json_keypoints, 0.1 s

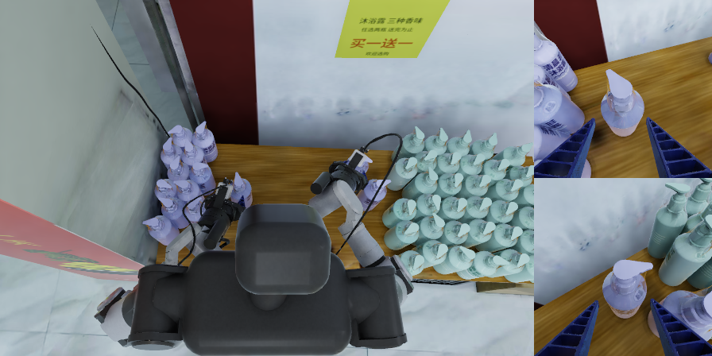R 452 -309 219, 65 -45 -61, -57 -82 0, 62. L 355 109 221, 75 -26 -61, -34 -94 0, 62. Camera -40 3 1474, 34 -1 -94, -1 -100 0
{"right": {"points": [374.0, -255.2, 292.5, 475.2, -275.7, 218.7, 428.2, -343.1, 218.7]}, "left": {"points": [265.6, 140.7, 294.5, 341.4, 70.3, 221.0, 369.0, 147.8, 221.3]}}

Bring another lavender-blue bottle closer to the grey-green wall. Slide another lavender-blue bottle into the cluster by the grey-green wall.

{"right": {"points": [395.0, -270.0, 274.1, 496.3, -290.6, 200.5, 448.9, -358.4, 200.7]}, "left": {"points": [288.7, 131.9, 275.5, 364.2, 61.1, 201.9, 392.1, 139.3, 202.1]}}
